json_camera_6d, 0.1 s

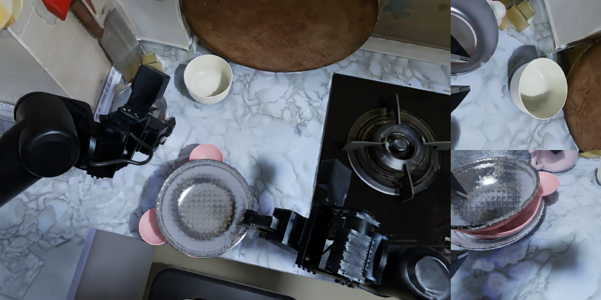R 52 139 674, -60 3 80, 71 47 51, 58. L -132 -63 758, 24 -28 93, 86 50 -7, 27. Camera 782, 0 -31 -95
{"right": {"position": [0.052, 0.139, 0.674], "rotation": [0.364, -0.879, 0.307, 0.715, 0.475, 0.514], "gripper": 0.058}, "left": {"position": [-0.132, -0.063, 0.758], "rotation": [0.451, -0.818, -0.357, 0.860, 0.505, -0.070], "gripper": 0.027}}

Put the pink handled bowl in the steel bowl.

{"right": {"position": [0.088, 0.133, 0.655], "rotation": [0.371, -0.879, 0.299, 0.720, 0.476, 0.504], "gripper": 0.059}, "left": {"position": [-0.133, -0.057, 0.771], "rotation": [0.450, -0.821, -0.351, 0.861, 0.503, -0.074], "gripper": 0.028}}
